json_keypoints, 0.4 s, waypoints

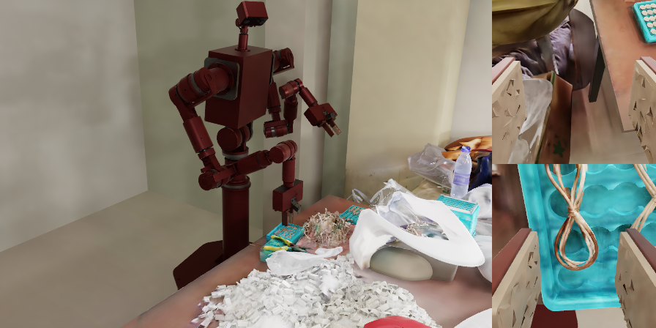R 407 -356 46, 1 0 -100, -17 -99 0, 26. L 421 137 260, 72 -26 -64, -34 -94 0, 37. Base. Head -34 57. Camera 1000 -1878 863, -42 84 -34, 89 45 0
{"right": {"points": [405.9, -356.1, 166.4, 410.7, -333.6, 46.4, 403.1, -379.1, 46.4]}, "left": {"points": [334.8, 168.6, 336.9, 411.8, 110.5, 259.8, 431.2, 164.4, 260.0]}, "base": [0.0, 0.0, 0.000], "head": [-0.594, 1.000]}

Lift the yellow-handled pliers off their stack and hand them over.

{"right": {"points": [407.5, -366.2, 190.7, 412.3, -342.1, 70.6, 402.2, -390.8, 70.7]}, "left": {"points": [334.9, 168.3, 336.9, 412.0, 110.7, 259.8, 431.1, 163.8, 260.0]}, "head": [-0.593, 1.000]}
